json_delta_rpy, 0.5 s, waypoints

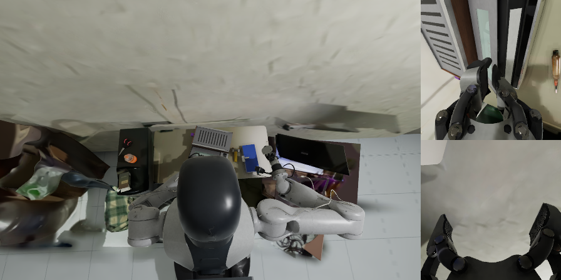R 361 -367 160, 95 16 -25, 12 57 81, 120. L 336 31 71, 49 -20 -85, -81 25 -53, 0. Camera 70 -22 1280, 31 0 -95, -5 -100 -2

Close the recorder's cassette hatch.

{"right": {"position": {"x": 0.1, "y": 0.3, "z": 0.2}, "rotation": {"roll": 0.0, "pitch": 0.0, "yaw": -0.1}, "grip": 1.00}, "left": {"position": {"x": 15.5, "y": 1.6, "z": -26.5}, "rotation": {"roll": 4.2, "pitch": 5.9, "yaw": 3.3}}}
